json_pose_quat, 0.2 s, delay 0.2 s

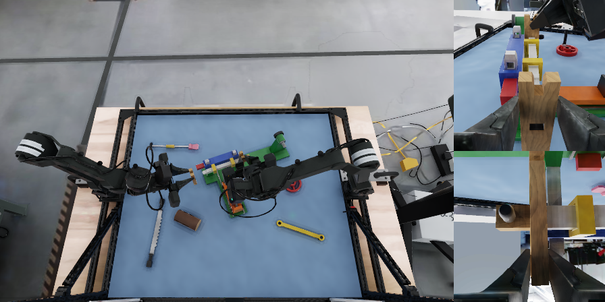R 86 -37 140, 81 29 -50, -34 94 0, 12. L 25 152 128, 32 -91 -26, -94 -33 0, 28. Camera -301 10 1031, 42 1 -91, 0 -100 -1
{"right": {"position": [0.086, -0.037, 0.140], "rotation": [0.491, -0.149, 0.854, 0.085], "gripper": 0.012}, "left": {"position": [0.025, 0.152, 0.128], "rotation": [0.351, 0.648, -0.459, 0.496], "gripper": 0.028}}

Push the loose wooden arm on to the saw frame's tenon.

{"right": {"gripper": 0.000}, "left": {"position": [0.029, 0.143, 0.128], "rotation": [0.350, 0.647, -0.460, 0.497], "gripper": 0.000}}
